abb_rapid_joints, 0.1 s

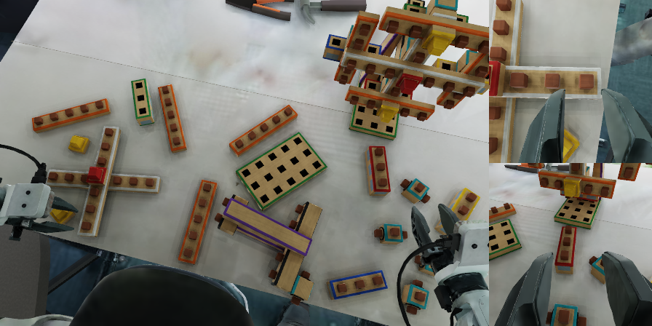R joints -33 -107 83 -15 96 -44 11, 296 -278 142, 90 29 -32, 30 -95 -1, 39. L joints 21 89 3 23 -44 -32 -81, 161 300 67, 12 -64 -76, -98 -17 -1, 27. Camera 90 -33 687, 37 9 -92, 24 -97 0
T_ROB_R: MoveAbsJ [-33.1,-107.3,82.8,-15.2,95.6,-43.6,11.5], vmax, fine, tool0;
T_ROB_R: g_MoveTo 39.2;
T_ROB_L: MoveAbsJ [20.8,88.9,3.2,22.5,-43.6,-31.7,-81.0], vmax, fine, tool0;
T_ROB_L: g_MoveTo 27.4;

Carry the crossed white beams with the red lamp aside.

T_ROB_R: g_MoveTo 39.1;
T_ROB_L: MoveAbsJ [19.9,90.0,-2.1,21.1,-43.7,-32.6,-77.3], vmax, fine, tool0;
T_ROB_L: g_MoveTo 26.7;
